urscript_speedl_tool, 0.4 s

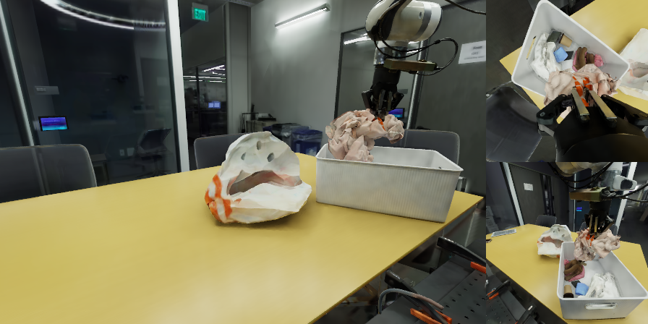R 454 66 812, -6 100 2, -99 -6 -9, 19. Camera 341, 0 25 97, 100 1 0

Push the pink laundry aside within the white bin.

speedl(in_tool([-0.069, 0.003, 0.045, 0.06, 0.04, -0.71]), a=5)
rq_move(255)
